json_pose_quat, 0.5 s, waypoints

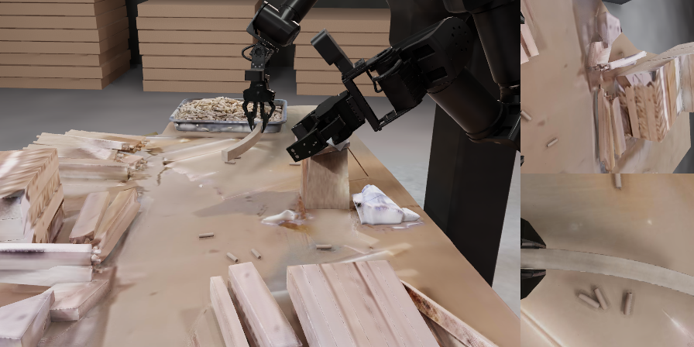R 323 -353 71, 7 23 -97, 96 -28 0, 18. L 357 339 256, 79 -18 -58, -24 -97 -3, 107. Camera 509 1227 580, -11 -92 -38, -99 12 0
{"right": {"position": [0.323, -0.353, 0.071], "rotation": [0.074, -0.796, -0.593, -0.097], "gripper": 0.018}, "left": {"position": [0.357, 0.339, 0.256], "rotation": [0.043, 0.882, -0.115, 0.455], "gripper": 0.107}}

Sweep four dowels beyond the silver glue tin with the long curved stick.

{"right": {"position": [0.275, -0.358, 0.065], "rotation": [0.080, -0.726, -0.677, -0.088], "gripper": 0.000}}
